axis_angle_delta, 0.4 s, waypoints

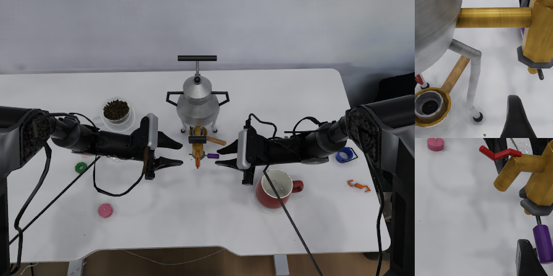R 344 -55 135, 17 84 -51, 98 -10 17, 22. L 358 56 128, 3 -89 -45, -100 -3 0, 38. Camera -1 0 850, 49 -2 -87, -4 -100 1

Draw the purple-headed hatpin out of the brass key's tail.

right position: 1.3 1.5 -1.4; rotation: 0.02 -0.15 0.99 1.8; gripper: 2.3
left position: -0.1 -4.7 0.3; rotation: -0.71 0.30 -0.64 0.9; gripper: 3.9
